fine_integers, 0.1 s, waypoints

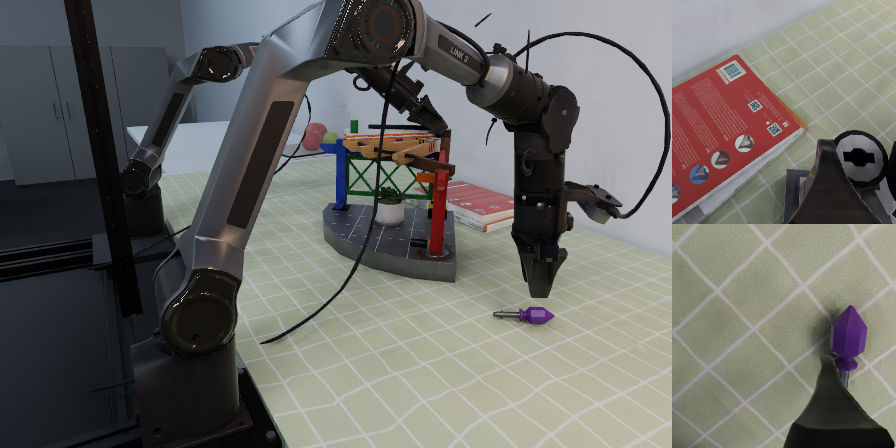R 433 -321 64, 10 -7 -99, -64 -77 -1, 37. L 539 29 218, 63 -48 -61, -60 -80 0, 29. Camera -46 -676 337, 42 84 -34, 89 -45 0
43270,-32104,6352,29176,-10533,1772,3744,53857,2858,21842,24559,-8235,12067,2939

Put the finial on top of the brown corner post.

43559,-32527,3823,29346,-10752,764,3800,53880,2899,21807,24596,-8125,11979,0
